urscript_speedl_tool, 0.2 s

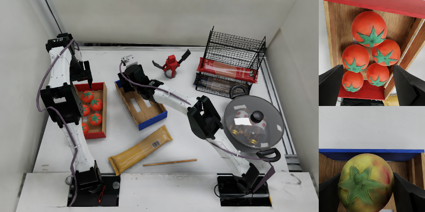R -135 876 634, -43 50 75, 87 0 50, 64. L -351 830 566, -2 100 9, 96 -1 29, 69. Camera 951, 1 87 49, 100 -1 0

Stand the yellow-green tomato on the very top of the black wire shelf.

speedl(in_tool([0.097, -0.001, -0.054, 0.00, 0.00, 0.00]), a=5) # right
rq_move(84) # right
speedl(in_tool([0.000, 0.000, 0.000, 0.00, 0.00, 0.00]), a=5) # left
rq_move(58) # left
